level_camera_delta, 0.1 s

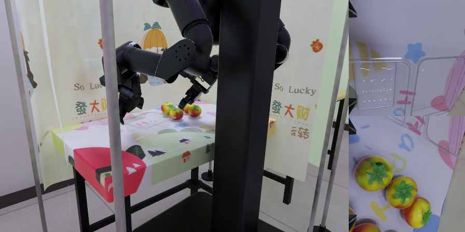R 48 334 1309, -52 81 26, 44 0 90, 107. L -181 308 1035, -4 86 51, 56 -40 72, 106. Camera 404, 0 28 96, 100 0 0

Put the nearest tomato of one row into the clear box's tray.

R488508505500502500487 L498511510500499500487
